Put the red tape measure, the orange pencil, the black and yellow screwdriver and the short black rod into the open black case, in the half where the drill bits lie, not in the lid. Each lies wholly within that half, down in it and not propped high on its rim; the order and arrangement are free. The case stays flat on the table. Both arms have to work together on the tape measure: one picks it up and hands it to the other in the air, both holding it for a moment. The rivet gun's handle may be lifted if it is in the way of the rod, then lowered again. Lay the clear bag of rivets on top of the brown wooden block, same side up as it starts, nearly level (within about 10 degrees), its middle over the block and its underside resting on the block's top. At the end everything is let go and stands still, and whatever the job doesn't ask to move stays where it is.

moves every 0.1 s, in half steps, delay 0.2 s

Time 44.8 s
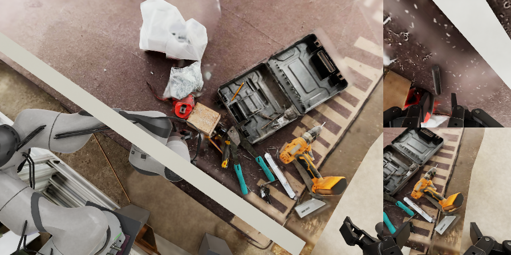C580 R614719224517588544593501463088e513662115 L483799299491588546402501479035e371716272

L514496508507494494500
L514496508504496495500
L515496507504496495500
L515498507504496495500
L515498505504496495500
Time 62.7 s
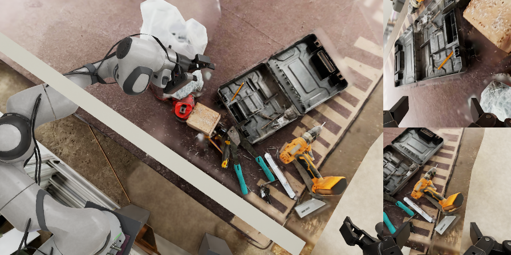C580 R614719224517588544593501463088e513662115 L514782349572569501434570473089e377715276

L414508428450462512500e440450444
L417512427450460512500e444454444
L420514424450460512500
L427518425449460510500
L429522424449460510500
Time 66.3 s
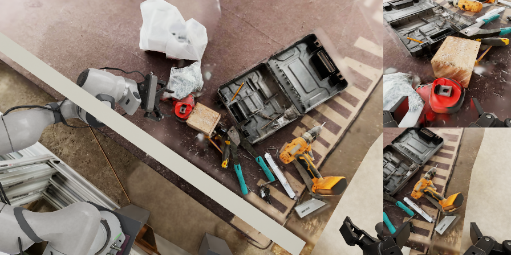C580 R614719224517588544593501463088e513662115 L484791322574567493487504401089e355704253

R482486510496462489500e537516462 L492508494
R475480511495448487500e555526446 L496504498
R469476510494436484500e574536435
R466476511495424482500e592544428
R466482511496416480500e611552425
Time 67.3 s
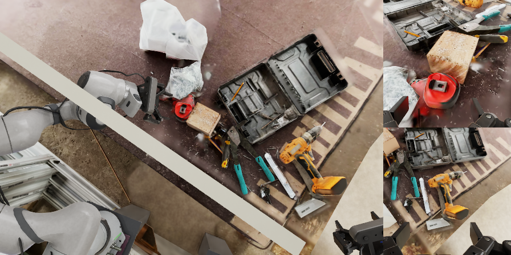C580 R607718229502590544593482533088e538671102 L483793320572569493489501401089e355701253

R483576538495382487500e703594513
R481594546494380489500e703600538
R476610553494380493500e698606562
R469624558494380495500e688610584
R461636561492382498500e675612604
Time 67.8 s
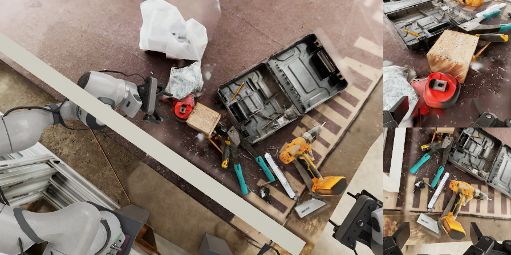C580 R604732235484593532545479586088e571683104 L483793320572569493489501401089e355701253

R455644561490386502500e657612618
R447646557489390504500e637610629
R444644551489396506500e616606632
R442638544488404508500e594602631
R446628537488414508500e573594624
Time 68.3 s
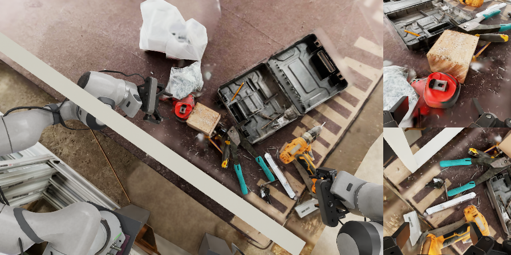C580 R595759245472596506476487596088e599698123 L483793320572569493489502401089e355701253

R452612529488426508500e555584611
R460594521490438508500e541572593
R470572513492452507500e527560572
R485546509495466506500e516546547
R498524504498480505500e509532524
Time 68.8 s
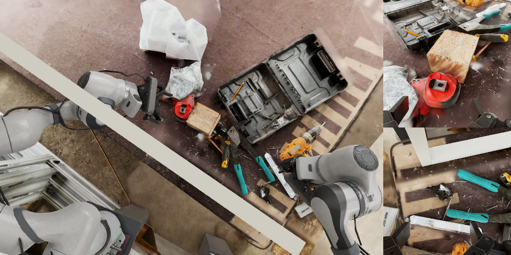C580 R584782251473595482432495573088e611710144 L483793320572569493489502401089e355701253

R506508501500490504500
R511502501
R511502501
R509502500
R507502499
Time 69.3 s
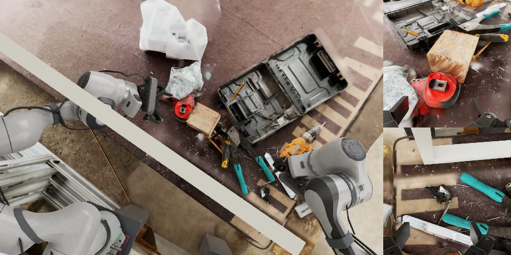C580 R582787252474594478425495566088e613713149 L483793320572569493489502401089e355701253

R507502499
R504502500
hold
hold
hold
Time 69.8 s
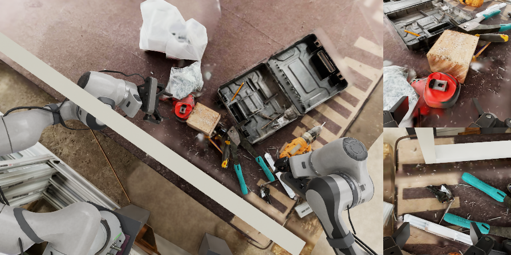C580 R583787251474594477424494565088e613714149 L483793320572569493489502401089e355701253

hold
R494498519499492497460
R485496537498486495460
R463498556498478490460
R443498566495472487471e498462611
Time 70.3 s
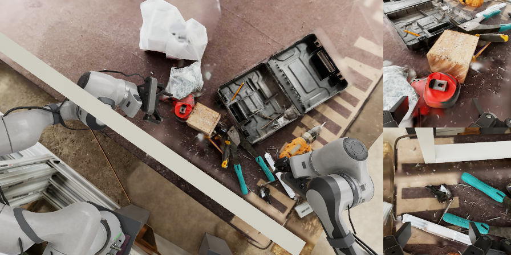C580 R582787252473594478423494564079e613715151 L483793320572569493489502401089e355701253

R437500566495470487481e493456616
R430502556494472484491
R435504547493474481500
R434506538493476481500
R432508533495476482500
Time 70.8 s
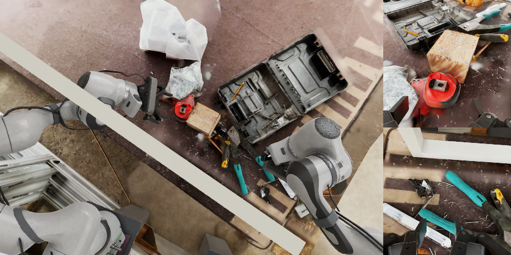C580 R570787263481594473414496550045e613714166 L483793320572569493489502401089e355701253

R428510528495478482500
R427510526495480482500
R425512525496480480500
R426514523496480480500
R431514521496480480500
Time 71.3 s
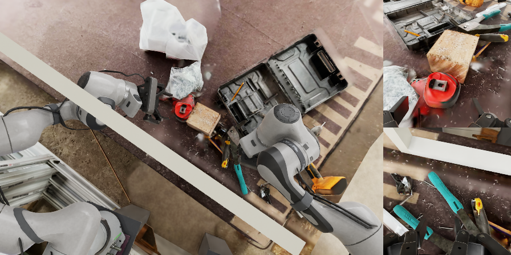C580 R553789269491595469406502535045e610712183 L483793320572569493489502401089e355701253

R450510517497486483500
R465510515499488484500
R475510511498490486500
R482512510500492487500
R485510509500492487500
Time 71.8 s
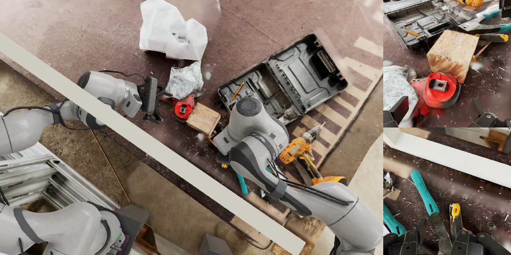C580 R539792271501594467403508522045e604711196 L483793320572569493489502401089e355701253

R488508508500494487500
R490506508499494488500
R494504508501496489500
R494504508501496489500
R496504509501496489500
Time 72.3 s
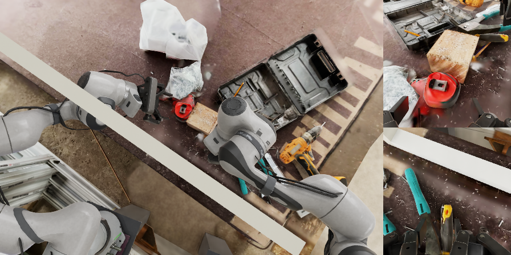C580 R534795272505594466402511515045e602711202 L483793320572569493489502401089e355701253

R497502507501496489500
R503500508501498489500
R507496508502500490500
R512494508502502492500
R512494508502502492500
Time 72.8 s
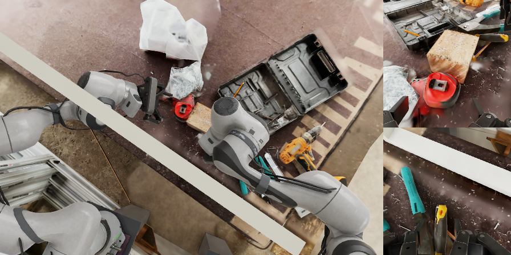C580 R531796272508594466402512512045e600711204 L483793320572569493489502401089e355701253

R513494506502502492500
R511494505502502492500
R511496505502502492500
R511496505502502492500
R511496505502502492500
R511494505502502492500
R511494505502502492500
R509494504502502492500
R505496504501502494500
R503496503
R503498503
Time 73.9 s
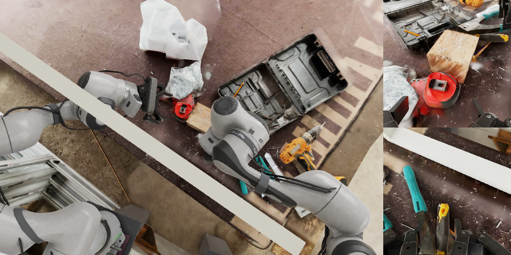C580 R533796273509594467402514512045e599710205 L483793320572569493489502401089e355701253

R503498503
R503498503
R503496503
R503496503
R501496503
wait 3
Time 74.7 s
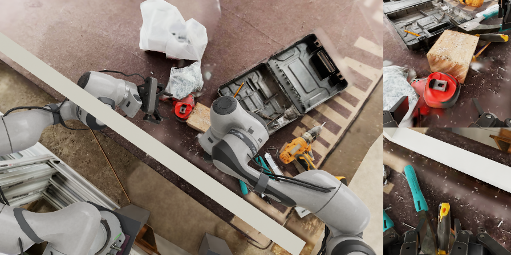C580 R533796273510594467402515512045e599709205 L483793320572569493489502401089e355701253

hold
hold
R496500498
R496500498
hold
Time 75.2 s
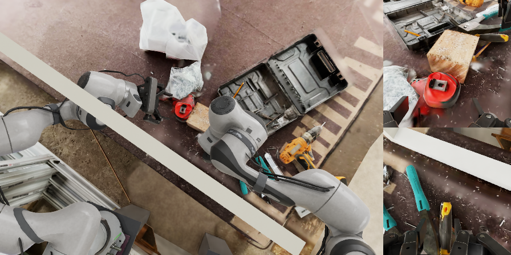C580 R533795273512594467402517513045e598708205 L483793320572569493489502401089e355701253

hold
R496502500
hold
hold
hold
hold
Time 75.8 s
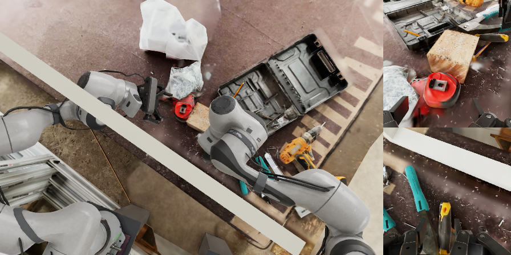C580 R533795273511594467402516513045e598707205 L483793320572569493489502401089e355701253

R499522497
R500544496500504500500
R499562493
R499572493502504501500
R498568495
R495562496504502500500
R493548497
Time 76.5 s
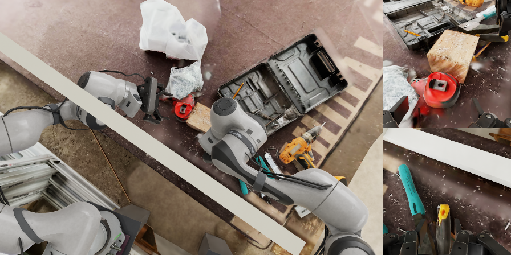C580 R534803272510593465403516516045e598709206 L483793320572569493489502401089e355701253

R490540498
R492530498
R492528498
R495526498
R496526498
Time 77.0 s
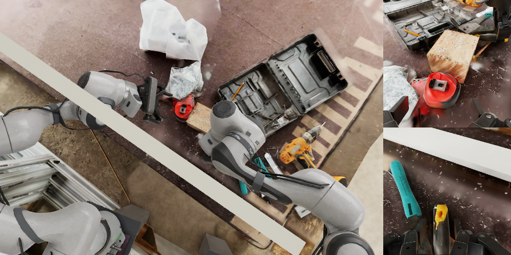C580 R534808272510593465403517518045e598711206 L483793320572569493489502401089e355701253

R498524499504498502460
R500520500504498502460
R498518499504498502460
R496516500504498502468
R495516502504498502474
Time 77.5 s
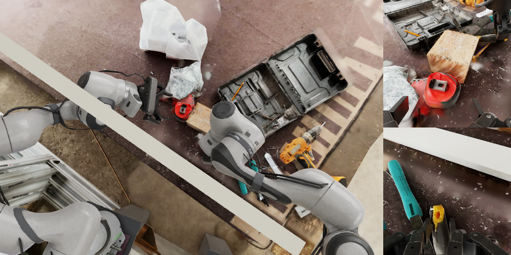C580 R534809271510593465403517518028e598711206 L483793320572569493489501401089e355701253

R495516502504498502474
R495516502504498502474
R495514502
R495514502
R495514502
R495514502
R495512502
R495510502
R493490501
R492470503
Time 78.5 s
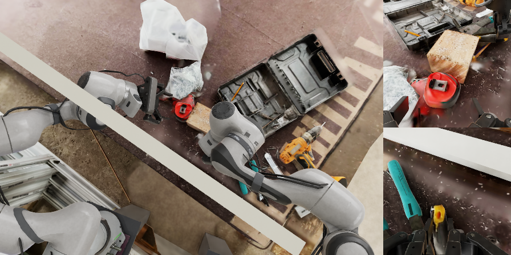C580 R534809271510593465403517517026e598711206 L483793320572569493489501401089e355701253

R487452505
R483434503
R490442498
R495456491
R501472487
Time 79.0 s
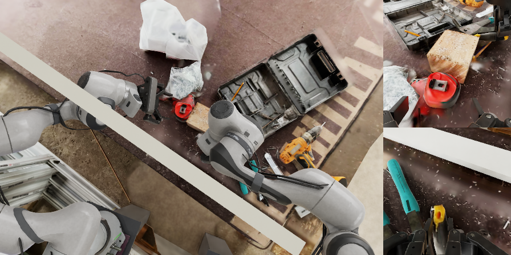C580 R531805273510594468403516517026e598711206 L483793320572569493489501401089e355701253

R503480484
R505482485
R503482484
R503482484
R503482484
R503482484
R503482484
R503482488
R502486492
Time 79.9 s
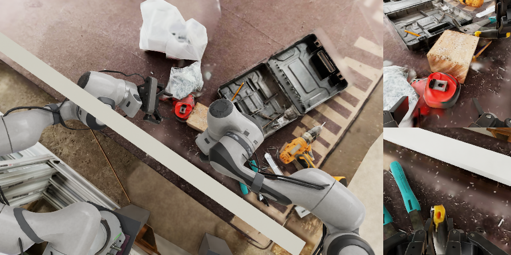C580 R531803273510594467403516517026e598710206 L483793320572569493489501401089e355701253

R500492496
R500498496
hold
hold
hold
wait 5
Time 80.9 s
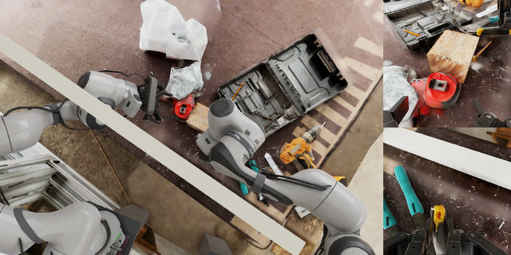C580 R531801272510594466403516517026e599710206 L483793320572569493489501401089e355701253

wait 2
R504484511501506503490
R507468519503512503490
R518456541507524510490
R529450562509534513490
R538456581510540516490
R538466594510542518490
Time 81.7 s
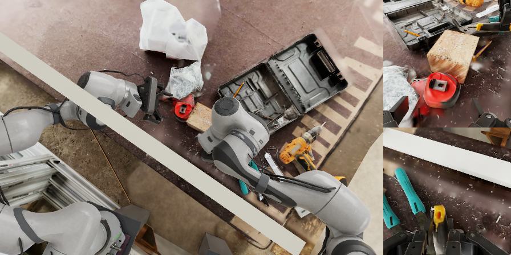C580 R532797274506594467404514524026e600709204 L483793320572569493489501401089e355701253

R527478589509536519490
R522490596509534519490
R519496599510532518490
R521498604510534518490
R523502609510534518490
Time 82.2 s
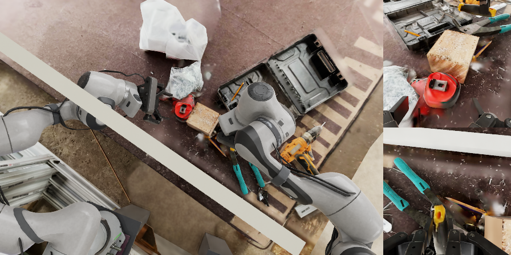C580 R541790287491596473411505546025e602710201 L483793320572569493489501401089e355701253

R525506615510534518490
R526510617508534517490
R514514590506524511490
R514520590508524512490e477510536
R516524595508526512490e477510536
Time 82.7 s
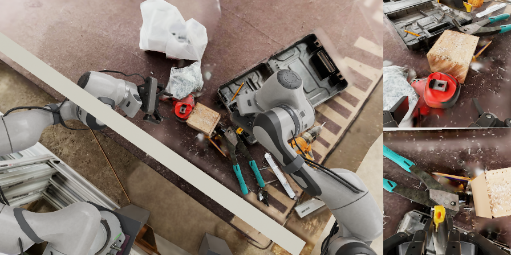C580 R548789302478596481422495563025e602715203 L483793320572569493489501401089e355701253

R523524599510528511490
R531530605510534511490
R532536607512536512490
R523532585508528510490
R517538574508526510490e485512524
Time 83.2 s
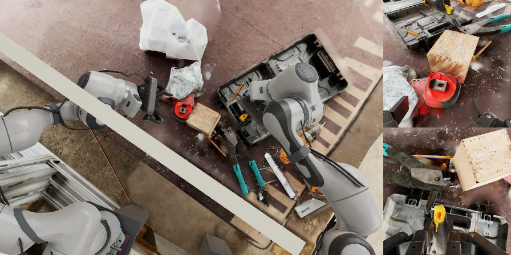C580 R553793315468594489435487575025e600718206 L483793320572569493489501401089e355701253

R515540568510526511490e487508518
R511530558510520507490
R514530551510520502490
R512528545508518502490
R510526540508516502490
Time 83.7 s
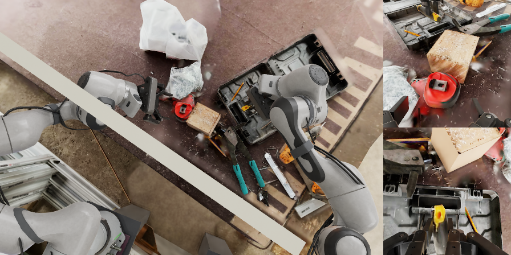C580 R556799324460591498449480584025e599722208 L483793320572569493489501401089e355701253

R509528533506510501490e490490513
R508528530507506499490e489486515
R510526527506502496490
R514522526507500494490
R514512526508498493490
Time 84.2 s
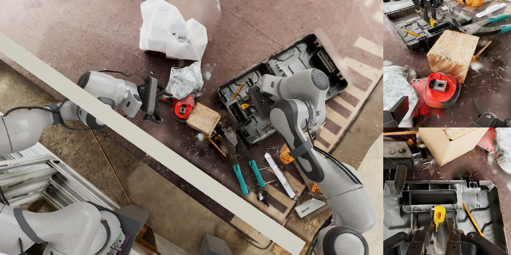C580 R556805326456590502457478588025e600724208 L483793320572569493489501401089e355701253

R515510525508498493490
R513512524508496493490e485472518
R514514522508496493490e485470518
R514510522506496492490
R519504522507496490490
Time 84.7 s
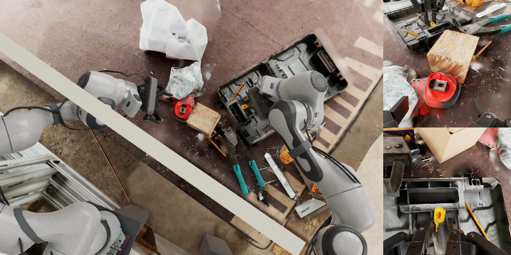C580 R556808326455589502458477588025e599725208 L483793320572569493489501401089e355701253

R519504522508496488490
R519504522507496490490
R519504522507496490490
R519504522507496490490
R519504522507496490490
